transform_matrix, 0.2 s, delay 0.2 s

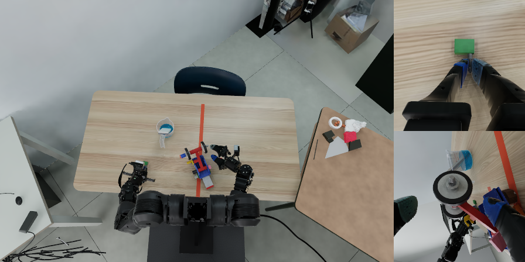R 292 -69 129, 58 77 -26, -28 -10 -95, 82. L 228 286 12, 69 -17 -71, -23 -97 0, 4. Camera -41 -6 1324, 35 1 -94, 2 -100 -1
right matrix: 0.760 -0.285 0.584 0.292 -0.629 -0.101 0.771 -0.069 -0.161 -0.953 -0.256 0.129; gripper: 0.082
left matrix: 0.686 -0.233 0.689 0.228 -0.164 -0.973 -0.165 0.286 0.709 0.001 -0.705 0.012; gripper: 0.004

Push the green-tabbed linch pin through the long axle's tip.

right matrix: 0.761 -0.284 0.583 0.292 -0.629 -0.102 0.771 -0.069 -0.159 -0.954 -0.256 0.129; gripper: 0.083
left matrix: 0.617 -0.355 0.703 0.226 -0.236 -0.935 -0.265 0.260 0.751 -0.002 -0.660 0.055; gripper: 0.000
